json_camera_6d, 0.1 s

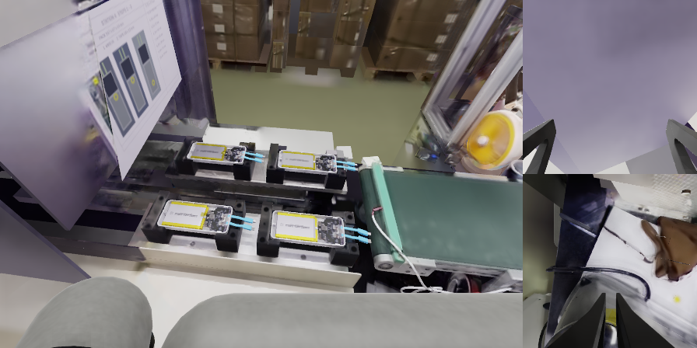R 291 357 385, -33 65 69, -5 -74 67, 8. L -406 45 191, -26 -44 86, -4 89 45, 89. Base. Camera 676, 1 -69 -72
{"right": {"position": [0.291, 0.357, 0.385], "rotation": [-0.941, -0.190, -0.279, -0.050, -0.740, 0.671], "gripper": 0.008}, "left": {"position": [-0.406, 0.045, 0.191], "rotation": [0.966, -0.085, 0.246, -0.035, 0.892, 0.450], "gripper": 0.089}, "base": [0.000, 0.000, 0.000]}

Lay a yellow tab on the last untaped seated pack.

{"right": {"position": [0.283, 0.340, 0.364], "rotation": [-0.939, -0.216, -0.268, -0.037, -0.710, 0.703], "gripper": 0.003}, "left": {"position": [-0.406, 0.045, 0.191], "rotation": [0.966, -0.086, 0.245, -0.035, 0.892, 0.450], "gripper": 0.089}, "base": [0.000, 0.000, 0.001]}
